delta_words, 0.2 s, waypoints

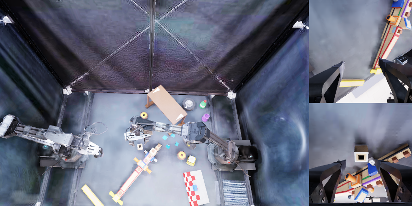R -53 1173 272, 5 96 -27, 99 0 16, 57. L -266 1064 190, 41 91 -9, 87 -42 -26, 57. Camera 1245, 3 91 42, 100 -3 0

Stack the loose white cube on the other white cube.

R right 2 down 19 near 7 tipaway 0 open 1 L right 0 tipaway 0 open 1
